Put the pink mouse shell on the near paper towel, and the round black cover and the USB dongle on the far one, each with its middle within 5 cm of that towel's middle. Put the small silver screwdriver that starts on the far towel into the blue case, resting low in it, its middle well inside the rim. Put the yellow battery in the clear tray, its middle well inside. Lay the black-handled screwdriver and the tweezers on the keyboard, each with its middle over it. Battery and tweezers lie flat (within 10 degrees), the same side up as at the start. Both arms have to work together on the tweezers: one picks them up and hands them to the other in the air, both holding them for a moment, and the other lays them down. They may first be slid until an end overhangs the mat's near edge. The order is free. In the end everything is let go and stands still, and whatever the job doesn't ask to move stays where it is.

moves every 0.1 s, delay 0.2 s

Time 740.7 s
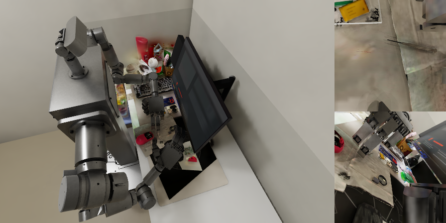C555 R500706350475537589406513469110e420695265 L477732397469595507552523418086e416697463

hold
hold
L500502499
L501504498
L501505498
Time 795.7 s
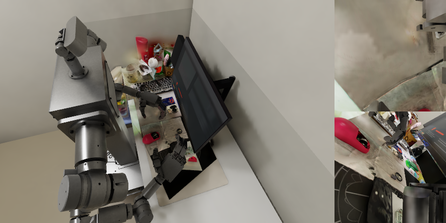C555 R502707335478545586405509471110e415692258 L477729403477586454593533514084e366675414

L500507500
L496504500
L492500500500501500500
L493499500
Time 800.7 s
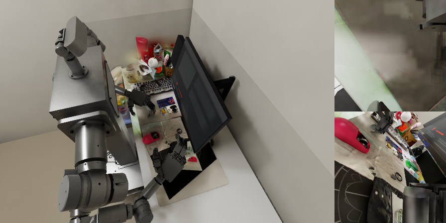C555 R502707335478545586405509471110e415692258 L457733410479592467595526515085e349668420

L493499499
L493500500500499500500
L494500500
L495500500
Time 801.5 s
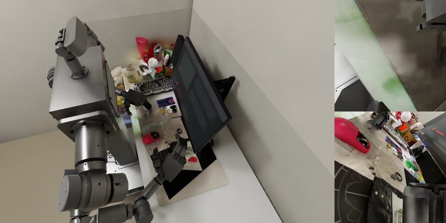C555 R502707335478545586405509471110e415692258 L452733410480592468595526517085e347663418

L497500500
L497500500
L497500500
L497500500
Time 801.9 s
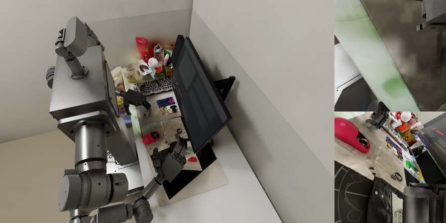C555 R502707335478545586405509471110e415692258 L451733410480592467595526517085e346662418

L498500500
L498500500
L498500500
L497500500500499500500
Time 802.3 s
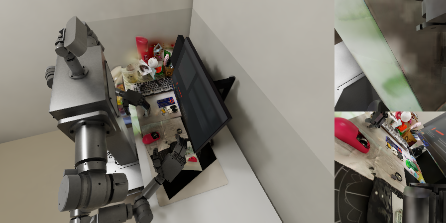C555 R502707335478545586405509471110e415692258 L450733410480592467595527517085e346661418

L497500500
L497500499
L498500500
L498500500
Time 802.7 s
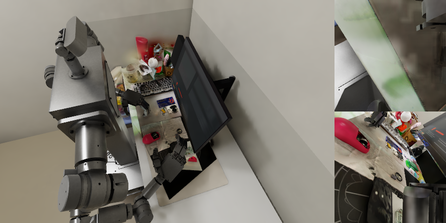C555 R502707335478545586405509471110e415692258 L448733411480592467595526518085e345660417

hold
hold
hold
hold
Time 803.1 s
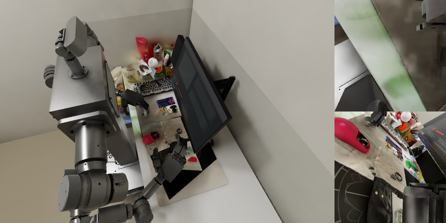C555 R502707335478545586405509471110e415692258 L448733411481592467595526518085e345659417

hold
L494500503
L489500505
L488501504500501500500
L489500504
L488500505500501500500
L489500505
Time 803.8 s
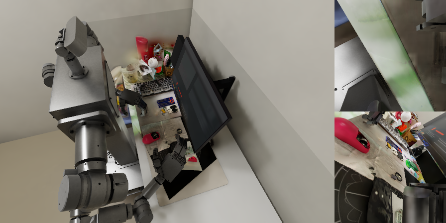C555 R502707335478545586405509471110e415692258 L444733412480592467595526517085e343658419

L490500504500501500500
L491500503500502500500
L492500503
L493500503
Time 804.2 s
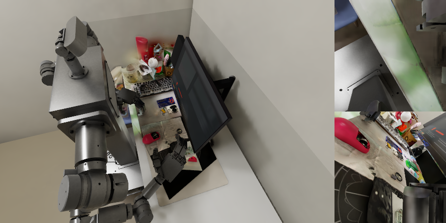C555 R502707335478545586405509471110e415692258 L440733414480592467595526516085e340656420

L493500503
L493500503499501500500
L495500502
L497500502
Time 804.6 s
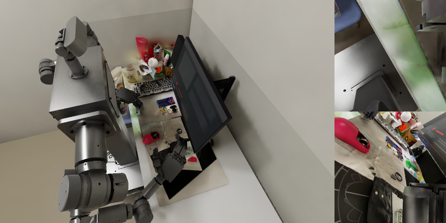C555 R502707335478545586405509471110e415692258 L436733415480592467595526515085e338655422

L497501501500501500500
L496501501
L496500502500501500500
L497500502
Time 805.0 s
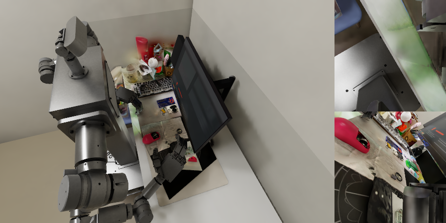C555 R502707335478545586405509471110e415692258 L435733416479592467596526513085e337656424

L497500501
L497500501500501500500
L497500501
L498500501
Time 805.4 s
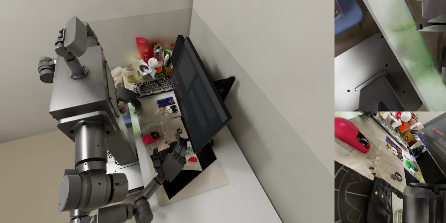C555 R502707335478545586405509471110e415692258 L433733417479592468596526512085e336655425

L498500501
L498500501500501501500
hold
L498501501
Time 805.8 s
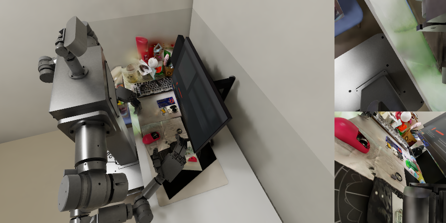C555 R502707335478545586405509471110e415692258 L432733417479592467596526512085e336655426

L498500501
L498500501
L498500501
L497500501500501500500
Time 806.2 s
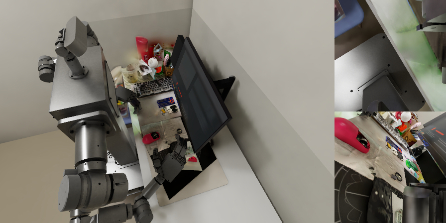C555 R502707335478545586405509471110e415692258 L432733418478592468596527511085e335655427

L497500501
L498501501
hold
hold
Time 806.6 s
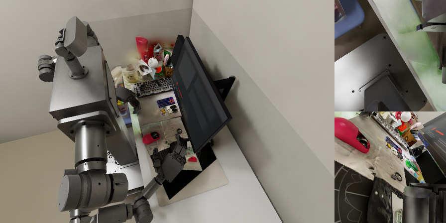C555 R502707335478545586405509471110e415692258 L431733418478592468596527510085e335655427

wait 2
L497500500
L494500500
L494500499499499500500
L494500499
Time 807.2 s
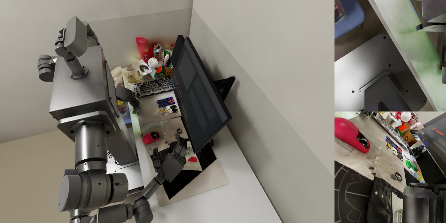C555 R502707335478545586405509471110e415692258 L430733418478592468596526510085e334655427

L493500500
L493500500
L494501501499501500500
L495501502499502500500
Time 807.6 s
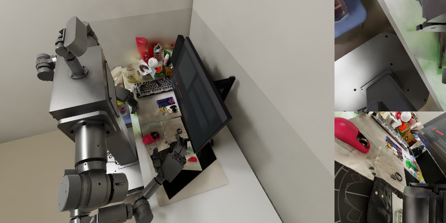C555 R502707335478545586405509471110e415692258 L427733418478592467596526511085e334653427

L497501501
L497501501500502500500
L496500502500503500500
L496500502
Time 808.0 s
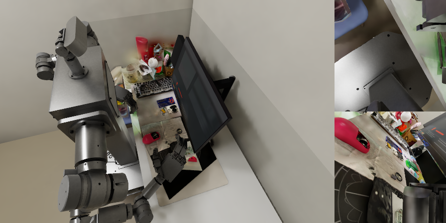C555 R502707335478545586405509471110e415692258 L425733419477592467596527508085e333653429

L497500502500502500500
L498500502500503501500
L498501502500503500500
L498501502501502500500
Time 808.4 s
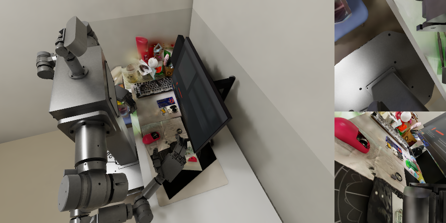C555 R502707335478545586405509471110e415692258 L424733419476591467596527506086e331654431

L498500502500502500500
L498500502500502500500
L498500502500502500500
L498500502500502500500
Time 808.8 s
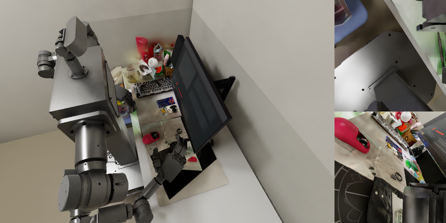C555 R502707335478545586405509471110e415692258 L423733420475592469596527502086e330655435

L498500502500502500500
hold
L499500501500502500500
L499500502
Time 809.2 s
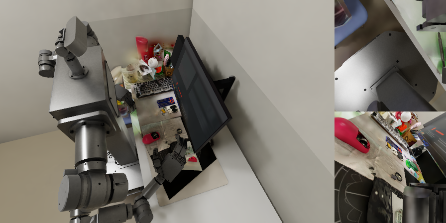C555 R502707335478545586405509471110e415692258 L422733421474591469596527499086e330656437

L499501502501502500500
L498501501
L498500502500502500500
hold
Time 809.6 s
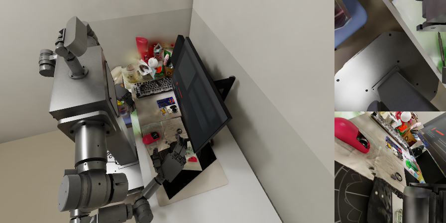C555 R502707335478545586405509471110e415692258 L422733422473592470596527497086e329657439

hold
hold
hold
hold
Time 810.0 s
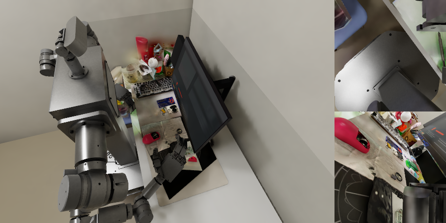C555 R502707335478545586405509471110e415692258 L421733422473591470596527495086e329657440

L501499499
L503498498
L503498498
L503498499
L503493499501501499500
L503488499502501498500
L502490499
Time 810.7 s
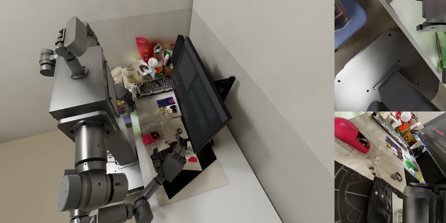C555 R502707335478545586405509471110e415692258 L423732422473592471596527495086e329657440

L504496499506501494493
L508498499511502489493
L508499498511503488496
L508500499512503488495
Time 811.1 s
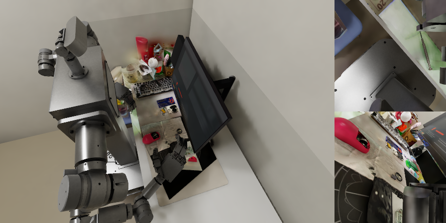C555 R502707335478545586405509471110e415692258 L425729422480596480598519495077e329655438

L508501499512502488495
L508501498511502488500
L508501498511503489491
L508501499511503489495
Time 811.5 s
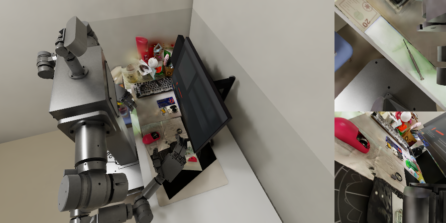C555 R502707335478545586405509471110e415692258 L428729422496600496600504493070e331654432

L508501499512503488496
L508500499512503488495
L505500499506501493500
L504501499505501494495
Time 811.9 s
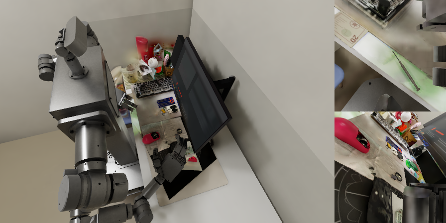C555 R502707335478545586405509471110e415692258 L432730421516597517598486487054e334656429

L506501500509502491495
L505501499507502493500
L505501499505502494493
L505502500506502493493
